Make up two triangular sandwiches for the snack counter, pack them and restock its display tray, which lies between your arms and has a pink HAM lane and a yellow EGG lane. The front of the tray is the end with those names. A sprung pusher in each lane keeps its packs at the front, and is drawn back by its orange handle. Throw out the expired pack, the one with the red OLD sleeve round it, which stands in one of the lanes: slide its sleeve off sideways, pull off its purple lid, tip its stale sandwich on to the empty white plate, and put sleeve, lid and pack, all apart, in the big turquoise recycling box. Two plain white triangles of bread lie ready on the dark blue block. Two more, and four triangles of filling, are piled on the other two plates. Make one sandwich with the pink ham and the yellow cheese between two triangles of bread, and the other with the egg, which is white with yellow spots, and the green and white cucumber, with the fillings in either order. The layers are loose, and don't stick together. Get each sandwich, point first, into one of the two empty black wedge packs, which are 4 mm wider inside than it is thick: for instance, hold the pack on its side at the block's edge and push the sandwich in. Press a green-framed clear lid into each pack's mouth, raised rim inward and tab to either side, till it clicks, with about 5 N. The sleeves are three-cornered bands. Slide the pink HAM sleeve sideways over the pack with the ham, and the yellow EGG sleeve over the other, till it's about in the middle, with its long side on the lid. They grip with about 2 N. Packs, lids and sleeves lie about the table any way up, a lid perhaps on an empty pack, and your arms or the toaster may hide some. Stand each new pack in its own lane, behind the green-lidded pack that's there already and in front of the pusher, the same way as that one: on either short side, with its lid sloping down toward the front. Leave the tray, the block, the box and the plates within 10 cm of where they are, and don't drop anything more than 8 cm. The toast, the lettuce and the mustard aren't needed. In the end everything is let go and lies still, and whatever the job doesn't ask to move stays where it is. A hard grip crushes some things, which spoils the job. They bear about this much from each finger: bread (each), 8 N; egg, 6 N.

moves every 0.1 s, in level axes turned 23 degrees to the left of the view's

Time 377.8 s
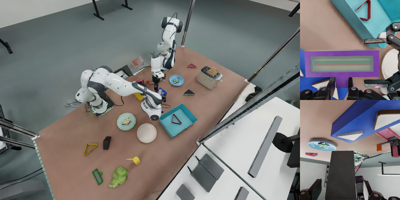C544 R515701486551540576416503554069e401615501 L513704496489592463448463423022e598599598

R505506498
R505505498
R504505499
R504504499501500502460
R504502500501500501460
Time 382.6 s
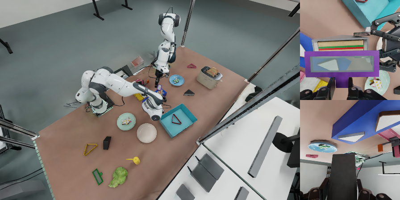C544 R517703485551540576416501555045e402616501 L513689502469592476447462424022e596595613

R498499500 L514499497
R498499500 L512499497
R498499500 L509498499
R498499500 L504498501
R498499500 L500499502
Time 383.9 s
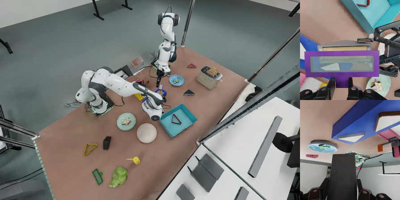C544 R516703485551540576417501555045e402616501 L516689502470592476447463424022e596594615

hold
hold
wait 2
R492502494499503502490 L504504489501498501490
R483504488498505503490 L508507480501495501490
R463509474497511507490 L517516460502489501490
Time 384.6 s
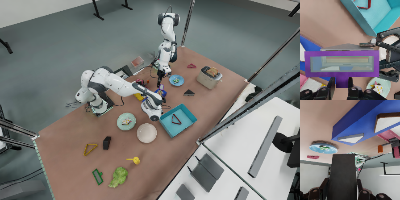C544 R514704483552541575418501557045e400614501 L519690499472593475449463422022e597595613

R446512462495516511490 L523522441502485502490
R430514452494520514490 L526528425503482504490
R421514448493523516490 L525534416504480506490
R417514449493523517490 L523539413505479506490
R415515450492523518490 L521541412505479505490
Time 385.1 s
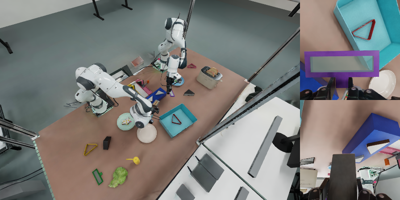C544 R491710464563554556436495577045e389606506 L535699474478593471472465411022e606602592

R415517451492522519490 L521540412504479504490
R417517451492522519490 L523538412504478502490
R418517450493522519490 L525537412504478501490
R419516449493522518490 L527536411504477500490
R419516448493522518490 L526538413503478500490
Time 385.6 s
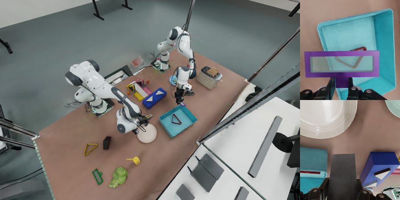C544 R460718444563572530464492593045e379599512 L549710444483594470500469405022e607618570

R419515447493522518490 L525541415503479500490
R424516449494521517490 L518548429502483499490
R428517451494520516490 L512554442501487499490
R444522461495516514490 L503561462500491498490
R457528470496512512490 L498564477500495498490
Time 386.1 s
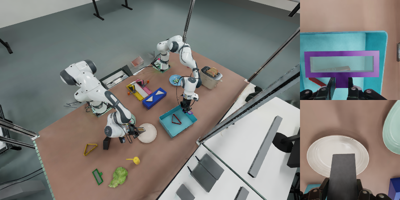C544 R434725427555583508491496600045e375598513 L557726424487595470517473405022e603639556

R478530482497506514490 L496564487500497498490
R493532488498503516490 L495562491499498498490
R505526490498501523490 L496556492498499497490
R515520491498499529490 L496552493498499497490
R523512490497499532490 L495540493497499497490
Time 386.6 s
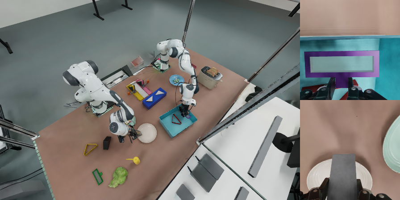C544 R430734427533594505496496600045e378599512 L557746423487595472518474405022e601650552

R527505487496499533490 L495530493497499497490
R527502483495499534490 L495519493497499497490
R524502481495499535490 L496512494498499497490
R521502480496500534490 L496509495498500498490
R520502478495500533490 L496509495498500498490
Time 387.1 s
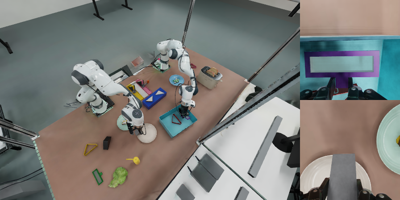C544 R439734430496600503497497600045e388602513 L557749422487595471519473405022e600653551

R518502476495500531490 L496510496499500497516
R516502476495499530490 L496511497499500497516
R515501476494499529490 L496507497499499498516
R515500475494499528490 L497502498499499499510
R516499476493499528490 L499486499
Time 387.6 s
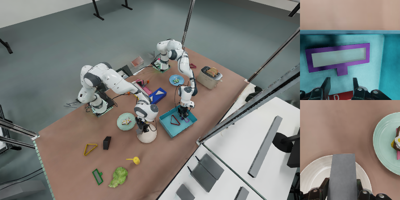C544 R445735430466594503497496600045e403611510 L556751422489595470518472406038e599655551

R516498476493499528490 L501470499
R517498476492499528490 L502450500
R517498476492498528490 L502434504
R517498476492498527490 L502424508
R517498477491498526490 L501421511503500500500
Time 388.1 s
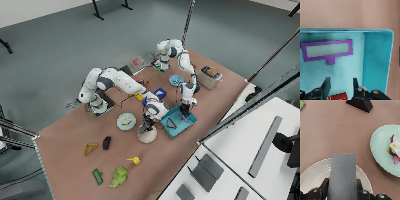C544 R449735430442582502497495600045e416624507 L556733418490594466518468407038e599649553

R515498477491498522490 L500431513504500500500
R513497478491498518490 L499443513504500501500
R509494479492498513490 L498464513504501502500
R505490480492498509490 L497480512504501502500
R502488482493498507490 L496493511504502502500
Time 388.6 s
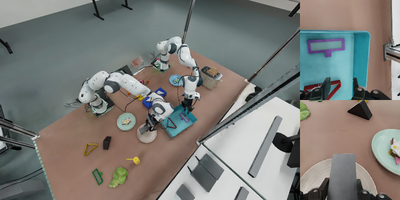C544 R452737429433574501497496600045e423635505 L557715419492594466519468407038e599641556

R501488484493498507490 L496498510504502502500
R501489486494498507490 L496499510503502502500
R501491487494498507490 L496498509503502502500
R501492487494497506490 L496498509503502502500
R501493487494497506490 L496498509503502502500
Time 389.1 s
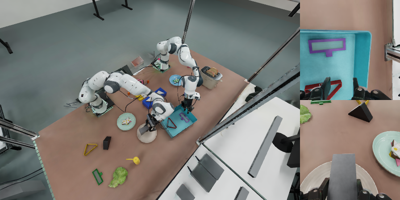C544 R452735427432573500497498600045e423635505 L557715420491594467520469407038e599641556

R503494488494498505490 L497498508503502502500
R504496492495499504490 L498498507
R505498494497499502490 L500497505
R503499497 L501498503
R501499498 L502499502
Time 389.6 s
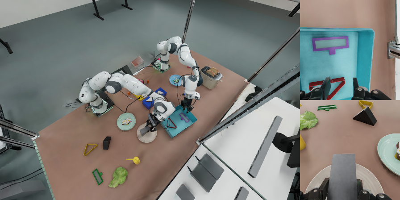C544 R453734425428570495495502600045e425638506 L556714421489595469518472406038e599640556

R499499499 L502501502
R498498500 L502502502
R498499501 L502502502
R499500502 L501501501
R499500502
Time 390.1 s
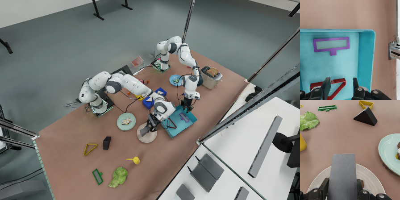C544 R453734424428570494495503600045e425638506 L556714422490595470518472406038e599640556

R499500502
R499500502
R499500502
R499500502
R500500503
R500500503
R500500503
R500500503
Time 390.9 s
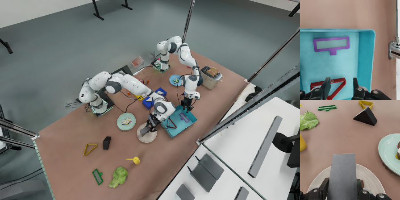C544 R453734424428570495495503600045e425638506 L556714422489595470518472406038e599640556

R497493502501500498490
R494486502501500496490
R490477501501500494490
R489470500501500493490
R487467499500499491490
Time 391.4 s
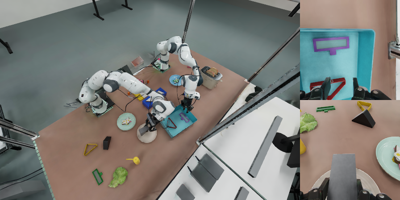C544 R451727425431573497497502600045e422632507 L556714422489595470518472406038e599640556

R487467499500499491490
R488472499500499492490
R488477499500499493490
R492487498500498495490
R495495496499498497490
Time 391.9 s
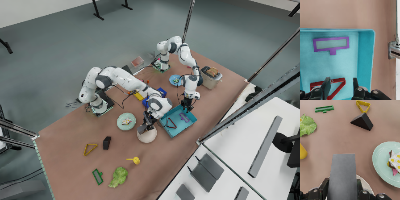C544 R447716425438578498498501600045e414621509 L556714422489595470518472406038e599640556

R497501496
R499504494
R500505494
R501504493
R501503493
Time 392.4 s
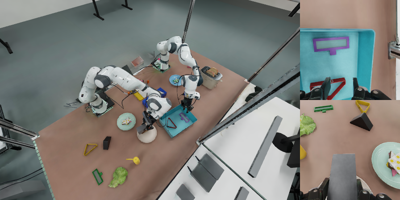C544 R446716426438579498497500600045e413619510 L556714422489595470518472406038e599640556

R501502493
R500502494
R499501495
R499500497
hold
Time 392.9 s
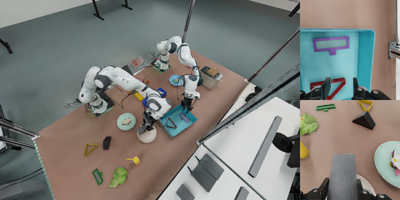C544 R446716424439579496496502600045e413619510 L556714422489595470518472406038e599640556

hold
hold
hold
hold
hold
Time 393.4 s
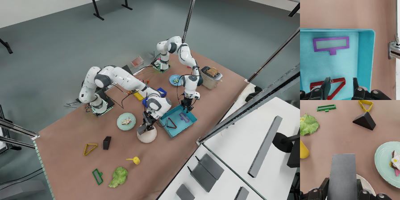C544 R447716425439579496496502600045e413619510 L556714422489595470518472406038e599640556

hold
R505501498503494500490 L508499507500502499540
R509501498505488501490 L516498514500503499540
R520501498511476502490 L535494531501507498540
R530501499515466502490 L550488548503510497533
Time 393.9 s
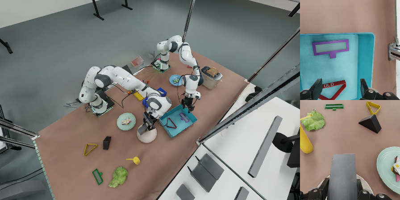C544 R449716424439578492481495598045e414619511 L560715423488594469515471406070e603636558

R539501499519457504490 L564482565504513496520
R543500498521452504490 L572479577504514495508
R545498497522450506490 L575480584504515495500
R546498496522450507490 L575482588504515494500
R546497495521450509490 L573484587504515494500
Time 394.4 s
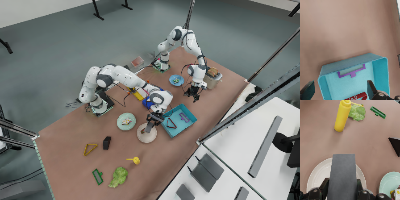C544 R463716424443578475429468563045e415620512 L586709444486596475498475403084e616615574

R546497495521449510490 L572485585503515494500
R546498494521449511490 L570484582503515494500
R545500493520450512490 L570484580503515494500
R545500492519450514490 L569483579503515494500
R545500491519450515490 L568482579503515494500
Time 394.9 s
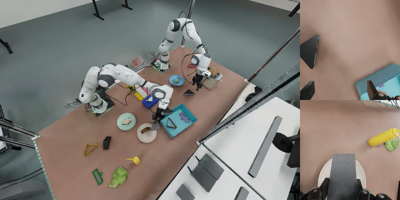C544 R477715423451578460415448502045e416620514 L611705467487597480480478405084e619601593

R545501491518450516490 L567481579503514495500
R546501491517450517490 L568480578503514495500
R546501491515451518490 L568479577503514495500
R547501491514451519490 L567479576503515495500
R547501491513451520490 L566479575503515495500
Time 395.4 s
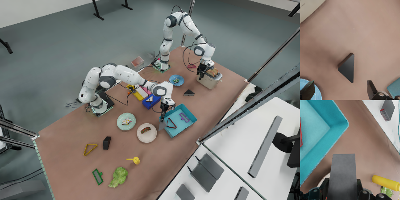C544 R494714422465576446456436437045e417622513 L642700495490599487460483410084e613594611

R547501491512451521490 L564479573503515496500
R547501490511451522490 L563479572503515496500
R547501490510452522490 L563479571503515497500
R547501490508452523490 L563479570503515496500
R548500490507452524490 L565479571504515496500
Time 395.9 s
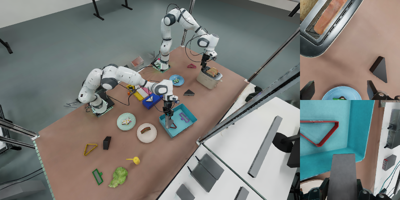C544 R509714422480575437526442423045e419624511 L668695519491599491444487418084e610593621

R548500490505452524490 L566480571504515495500
R548500489504452525490 L567480571505516495500
R548500489503453525490 L567480571505516495500
R548500489501453525490 L567479570505516495500
R547499488500454525490 L567477568505516495500
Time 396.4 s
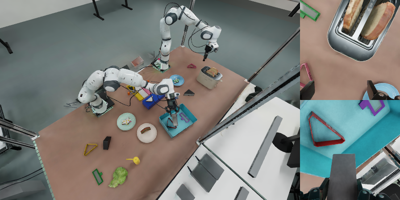C544 R525714421496573431585466460045e421629509 L694691545495600495429493430084e611592626

R547499488498456524490 L568476566505516495500
R543502488497460522490 L560478558505514496500
R540505488497463520490 L553481550505512497500
R532517488498472515490 L538486533505509498500
R525526488499480510490 L526491520505506499500
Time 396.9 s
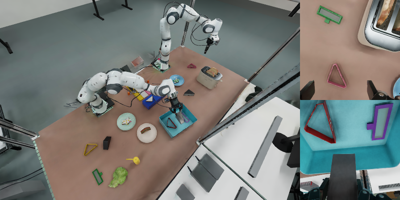C544 R538717421510571430599494509045e424635507 L713685564499600497420498440084e613592628

R517539488500490505490 L515494509504504499500
R512548489500496501490 L510495504504503500500
R509552489 L508495504504502500500
R508553488501501497490 L507495504504502500500
R507546487501502496490 L507495504504502500500
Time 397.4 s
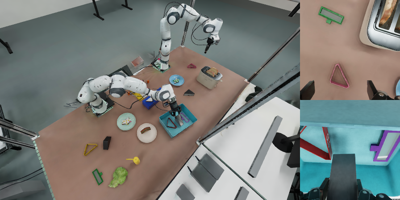C544 R540736421512571431598501518045e427645504 L715685565499600498419498442084e614592628

R507539487500503495490 L507495504504502500500
R507525487500504495490 L506495503503502500500
R507515488499504495490 L505497501
R508504488499504495490 L503499500
R507498489499504495490
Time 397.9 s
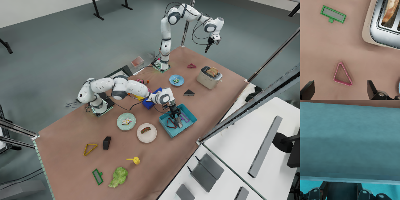C544 R541746421512572431598501519045e429652503 L716684565499600501418500443084e616593627

R506497490500504495490
R505497490500504495490
R505497490500504495490 L498499501
R505497490500504495490 L498499500
R504498491500503496490 L498499500
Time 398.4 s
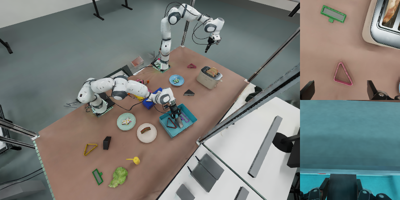C544 R542745420513571431599498517045e429653503 L717684565499600501418500443084e616593626

R502500493500502497490 L498499500
R501501496 L498499500
R500501498 L498499500
L498499500
L498499500
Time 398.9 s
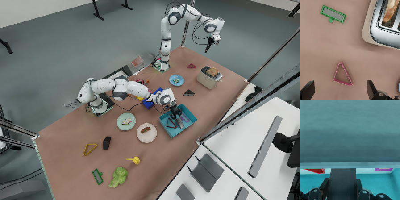C544 R542745418513571430599496515045e430654502 L717684565499600501418500443084e616593626

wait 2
R499500502
R499500502
R499500502
R499500502
R498500501
R498500501 L499501501
R498500500 L499502501
R498500501 L499502501
R498500501
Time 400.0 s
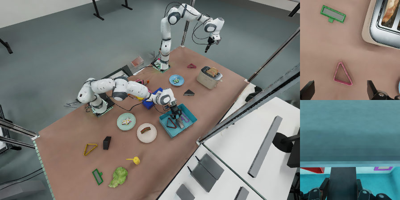C544 R542745418514571431599496516045e429654502 L716684565499600501418500443084e616593627

R498500501
R498500501500500501516
R498500501500500501516
R498499501500500501516
R498499501500500501512
